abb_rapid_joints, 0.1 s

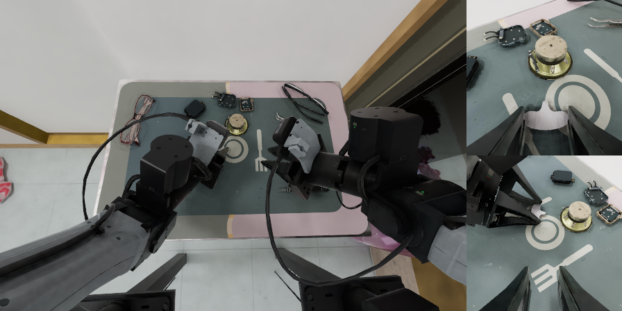R joints 11 77 30 -3 -35 -34, 283 -75 69, 40 67 -63, 85 -52 -1, 28. L joints -28 99 25 39 6 3, 330 36 16, 67 -47 -57, -57 -82 1, 42. Camera 171 20 453, 30 -5 -95, -5 -100 4
T_ROB_R: MoveAbsJ [11.0,77.3,30.0,-2.9,-35.2,-34.0], vmax, fine, tool0;
T_ROB_R: g_MoveTo 28.2;
T_ROB_L: MoveAbsJ [-27.7,98.6,24.7,38.7,6.0,3.5], vmax, fine, tool0;
T_ROB_L: g_MoveTo 42.1;

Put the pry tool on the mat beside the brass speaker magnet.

T_ROB_R: g_MoveTo 29.0;
T_ROB_L: MoveAbsJ [-28.0,98.3,23.4,39.5,5.2,3.5], vmax, fine, tool0;
T_ROB_L: g_MoveTo 38.7;
